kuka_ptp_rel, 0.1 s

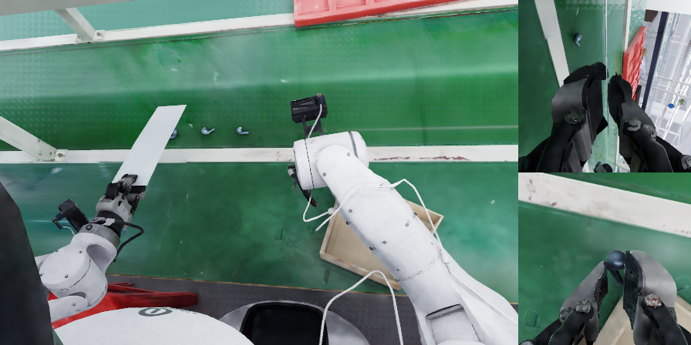R joints -52 -59 52 -106 -59 30 87, 462 -155 106, 42 9 -90, 21 -98 0, 12. L joints 62 -18 -22 -136 -66 -7 61, 388 254 169, 90 2 -43, 43 1 90, 1. Camera 140 -201 856, 35 23 -91, 8 -97 -21

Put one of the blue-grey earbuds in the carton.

R: PTP_REL {A1 -3.24, A2 5.28, A3 1.37, A4 -5.46, A5 1.13, A6 4.70, A7 -0.48}
R: GRIP(0.0)
L: PTP_REL {A1 2.94, A2 0.45, A3 2.43, A4 -0.03, A5 5.68, A6 -3.28, A7 1.51}
L: GRIP(0.0)
